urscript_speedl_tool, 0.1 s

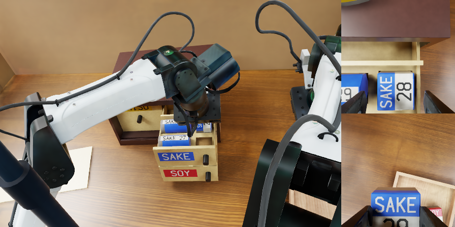R 213 485 431, 1 89 47, 100 0 -2, 37. L -10 525 496, 9 88 46, 99 -5 -9, 48. Camera 700, -12 71 70, 99 16 0

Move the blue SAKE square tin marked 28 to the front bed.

speedl(in_tool([0.000, 0.000, 0.000, 0.00, 0.00, 0.00]), a=5) # right
rq_move(255) # right
speedl(in_tool([-0.012, 0.001, 0.025, 0.06, -0.07, 0.01]), a=5) # left
rq_move(126) # left
